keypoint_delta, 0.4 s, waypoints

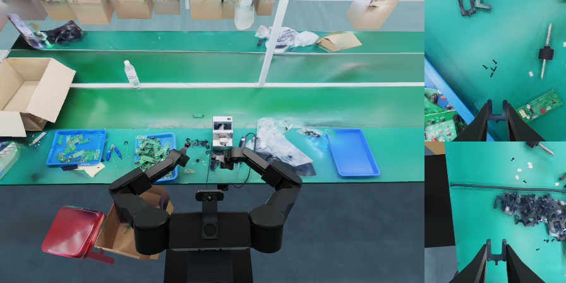R 80 1197 517, -34 94 2, 6 0 100, 20. L -158 1217 562, 10 95 30, 86 7 -50, 20. Camera 1281, 2 87 50, 100 -2 0

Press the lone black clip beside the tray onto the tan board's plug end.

R499499499501501506501501495 L485487482523499456565500480
